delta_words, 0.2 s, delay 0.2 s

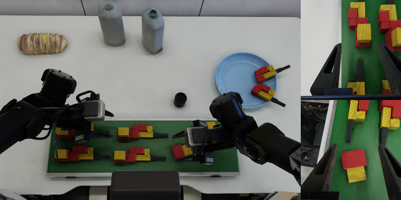R 91 768 154, -79 60 -8, -11 -1 99, 57. L -96 752 211, 76 65 2, 1 2 -100, 53. Camera 865, 2 94 35, 100 -2 0

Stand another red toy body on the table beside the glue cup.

R right 26 up 5 away 9 ccw 3 tipleft 1 open 1 L right 7 down 2 away 52 tipnear 1 open 1
